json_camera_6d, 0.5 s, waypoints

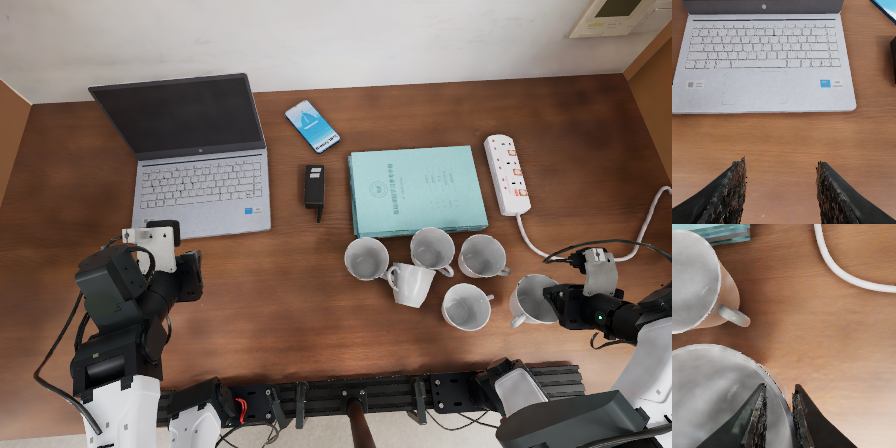R 403 129 669, -16 -10 98, 99 3 17, 14. L -269 59 639, -4 -40 92, 100 -7 1, 42. Camera 789, -1 -36 -93
{"right": {"position": [0.403, 0.129, 0.669], "rotation": [0.047, -0.994, -0.097, 0.986, 0.031, 0.166], "gripper": 0.014}, "left": {"position": [-0.269, 0.059, 0.639], "rotation": [-0.057, -0.915, -0.398, 0.998, -0.067, 0.011], "gripper": 0.042}}

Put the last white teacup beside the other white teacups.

{"right": {"position": [0.396, 0.138, 0.704], "rotation": [0.015, -0.989, -0.148, 0.985, -0.010, 0.171], "gripper": 0.000}, "left": {"position": [-0.269, 0.059, 0.639], "rotation": [-0.057, -0.915, -0.399, 0.998, -0.067, 0.011], "gripper": 0.042}}
